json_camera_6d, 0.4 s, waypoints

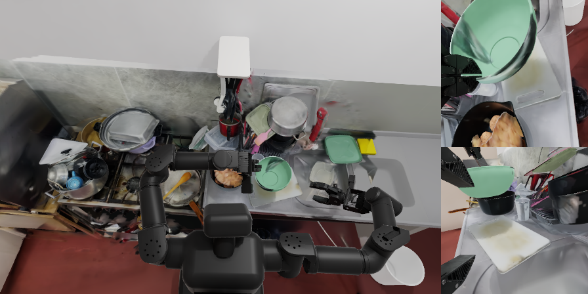R 445 222 1268, -79 -13 60, 38 66 65, 108. L 185 112 1263, 38 19 91, -93 5 37, 4. Camera 1321, 1 -54 -84
{"right": {"position": [0.445, 0.222, 1.268], "rotation": [0.476, -0.739, 0.477, 0.380, 0.662, 0.646], "gripper": 0.108}, "left": {"position": [0.185, 0.112, 1.263], "rotation": [-0.026, 0.981, -0.193, -0.926, 0.049, 0.375], "gripper": 0.004}}

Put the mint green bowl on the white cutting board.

{"right": {"position": [0.445, 0.222, 1.268], "rotation": [0.476, -0.739, 0.477, 0.381, 0.662, 0.645], "gripper": 0.108}, "left": {"position": [0.230, 0.137, 1.299], "rotation": [-0.087, 0.976, -0.198, -0.918, -0.001, 0.396], "gripper": 0.000}}
